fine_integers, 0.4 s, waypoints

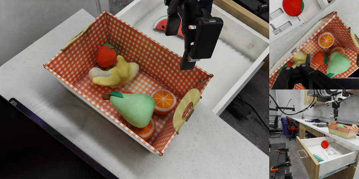R 692 104 161, 22 13 -97, 50 84 23, 82. Camera 921 239 519, -32 -32 -89, -74 67 2
69157,10428,16138,8024,28406,2813,8225

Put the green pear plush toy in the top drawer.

76513,10977,15885,8441,28430,2528,8202
